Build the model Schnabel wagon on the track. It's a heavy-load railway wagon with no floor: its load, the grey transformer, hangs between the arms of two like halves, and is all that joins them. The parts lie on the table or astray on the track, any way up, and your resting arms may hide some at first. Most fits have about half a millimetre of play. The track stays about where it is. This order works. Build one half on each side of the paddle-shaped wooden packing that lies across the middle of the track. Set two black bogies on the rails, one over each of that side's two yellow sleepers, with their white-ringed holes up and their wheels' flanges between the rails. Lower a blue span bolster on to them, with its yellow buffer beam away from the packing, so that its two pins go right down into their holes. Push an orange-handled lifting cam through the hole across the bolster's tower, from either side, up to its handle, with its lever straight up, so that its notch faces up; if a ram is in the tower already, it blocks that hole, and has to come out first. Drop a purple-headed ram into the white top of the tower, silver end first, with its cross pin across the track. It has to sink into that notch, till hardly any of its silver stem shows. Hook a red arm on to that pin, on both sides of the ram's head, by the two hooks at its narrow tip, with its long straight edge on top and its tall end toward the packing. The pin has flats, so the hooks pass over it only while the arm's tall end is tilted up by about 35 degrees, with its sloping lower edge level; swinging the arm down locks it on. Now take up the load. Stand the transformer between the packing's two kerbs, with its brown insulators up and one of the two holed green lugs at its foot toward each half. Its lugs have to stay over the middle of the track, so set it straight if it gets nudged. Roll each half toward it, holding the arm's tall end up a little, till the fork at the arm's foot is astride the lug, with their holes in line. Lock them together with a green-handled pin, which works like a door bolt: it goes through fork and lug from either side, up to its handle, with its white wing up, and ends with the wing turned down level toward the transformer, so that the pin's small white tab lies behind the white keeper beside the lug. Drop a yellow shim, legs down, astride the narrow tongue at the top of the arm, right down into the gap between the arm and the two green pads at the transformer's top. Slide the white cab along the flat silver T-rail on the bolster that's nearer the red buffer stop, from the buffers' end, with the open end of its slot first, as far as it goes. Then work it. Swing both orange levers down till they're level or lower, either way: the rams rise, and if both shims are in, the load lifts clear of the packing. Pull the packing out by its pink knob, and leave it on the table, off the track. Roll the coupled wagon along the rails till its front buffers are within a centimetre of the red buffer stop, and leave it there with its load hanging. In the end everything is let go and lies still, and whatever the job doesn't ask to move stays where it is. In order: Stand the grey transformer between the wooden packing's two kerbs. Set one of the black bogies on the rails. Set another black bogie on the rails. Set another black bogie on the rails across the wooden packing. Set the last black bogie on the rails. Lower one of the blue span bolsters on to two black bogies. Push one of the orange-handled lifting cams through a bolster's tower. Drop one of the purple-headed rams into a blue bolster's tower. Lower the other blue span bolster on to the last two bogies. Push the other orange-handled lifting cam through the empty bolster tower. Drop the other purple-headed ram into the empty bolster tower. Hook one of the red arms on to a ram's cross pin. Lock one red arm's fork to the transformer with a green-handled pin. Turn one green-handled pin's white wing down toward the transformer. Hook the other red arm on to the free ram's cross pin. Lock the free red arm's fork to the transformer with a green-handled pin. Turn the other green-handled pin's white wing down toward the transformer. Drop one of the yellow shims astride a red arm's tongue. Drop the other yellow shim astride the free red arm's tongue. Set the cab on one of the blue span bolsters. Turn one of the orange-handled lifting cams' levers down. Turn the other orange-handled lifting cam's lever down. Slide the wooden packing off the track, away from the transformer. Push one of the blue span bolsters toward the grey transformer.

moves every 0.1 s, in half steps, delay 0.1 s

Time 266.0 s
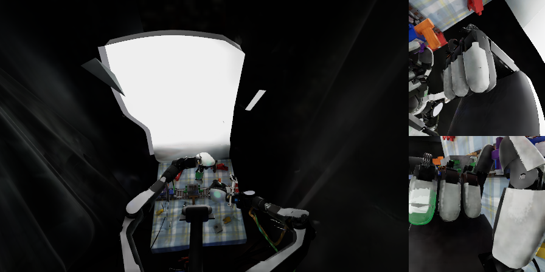C550 R512776388501590544600497504016 L495763399540576449571509570090

R496488504504498503511
R496488504504498503508
R497490504504500503506
R502494504503500501505
R500496500500500500505
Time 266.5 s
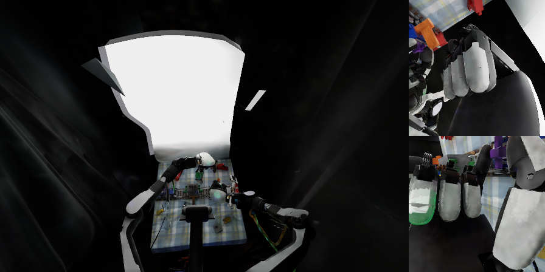C550 R512775388500589545600498505022 L495763399540576449571509570090

R500498500500500500505
R498498501500500500505
R501500502500500500505
hold
R500470500 L470500497
R503440501 L440500496
R504438504 L437500500
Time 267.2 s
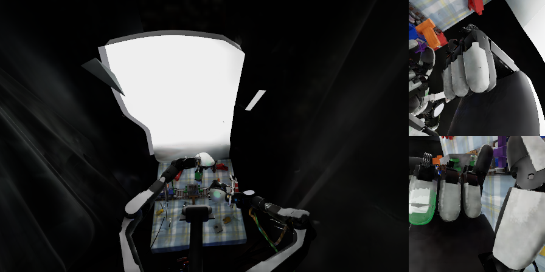C550 R511771388499590544600498506022 L492763398540576449572509569090

R512458519502514504512 L429502502
R513478531492526506512 L424502500
R508488525492520506510 L443502497
R504490527494520505517 L436502498
R506496526488526508516 L429502497
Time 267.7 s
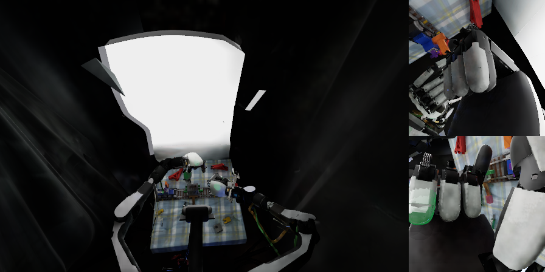C550 R514765393502592540600502491031 L477763399540577450571509570090

R502496521490520507513 L444502495
R503498523489520510517 L466504499
R505500529486528512514 L488502499
R508500534484534513518
R505500533484532513515 L503500496
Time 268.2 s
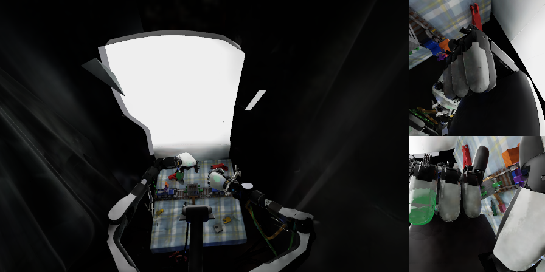C550 R516765400502596528594508467046 L469763399540577450570509570090

R502502530484532513518
R503502532485532514514
R502504530485532514517
R502504530485532514513
R504504530485532514516
